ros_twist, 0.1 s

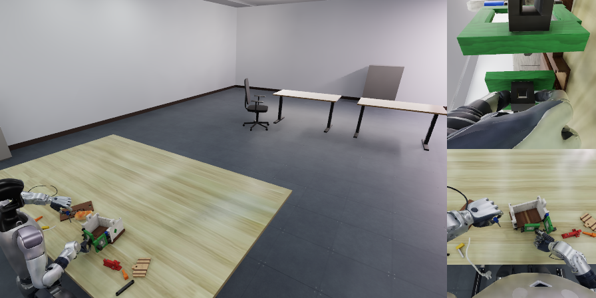R 244 -48 63, 85 53 -1, -2 2 -100, 24, tips -5 78 133, -2 115 132, -12 81 87, -26 81 86, -39 85 77. L 247 129 189, 10 -8 -99, 73 -67 13, 15, tips 4 82 131, 2 112 132, 12 82 88, 27 82 88, 40 85 79. Camera -206 -1270 1109, 76 50 -41, 55 -84 0

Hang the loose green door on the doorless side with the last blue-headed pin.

right_twist: {linear: {x: 0.022, y: 0.009, z: -0.016}, angular: {x: -0.05, y: 0.03, z: -0.07}}
right_gripper: {position: 0.000}
right_thumb: {thumb_x: 0.000, thumb_y: 0.000, thumb_z: 0.000}
right_index: {index_x: 0.000, index_y: 0.000, index_z: 0.000}
right_middle: {middle_x: 0.000, middle_y: 0.000, middle_z: 0.000}
right_ring: {ring_x: 0.000, ring_y: 0.000, ring_z: 0.000}
right_little: {little_x: 0.000, little_y: 0.000, little_z: 0.000}
left_twist: {linear: {x: 0.000, y: 0.000, z: 0.000}, angular: {x: 0.00, y: 0.00, z: 0.00}}
left_gripper: {position: 0.000}
left_thumb: {thumb_x: 0.000, thumb_y: 0.000, thumb_z: 0.000}
left_index: {index_x: 0.000, index_y: 0.000, index_z: 0.000}
left_middle: {middle_x: 0.000, middle_y: 0.000, middle_z: 0.000}
left_ring: {ring_x: 0.000, ring_y: 0.000, ring_z: 0.000}
left_little: {little_x: 0.000, little_y: 0.000, little_z: 0.000}
